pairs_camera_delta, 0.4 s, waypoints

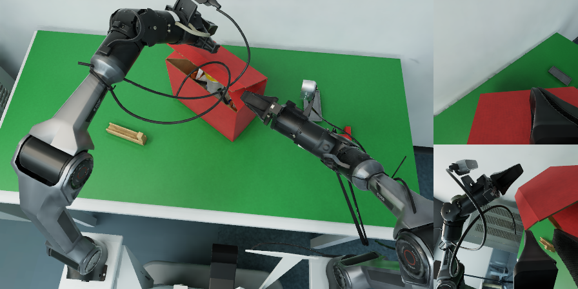R 72 -96 700, -81 -53 24, 23 9 97, 30. L -11 -257 719, 56 -28 78, 70 66 -27, 0. Camera 861, 0 -38 -93

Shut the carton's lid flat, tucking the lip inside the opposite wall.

R: position x=-24 y=-18 z=+5 rotation rx=-5.0 ry=-3.2 rz=+2.0 grip=-1 | L: position x=+0 y=+0 z=+0
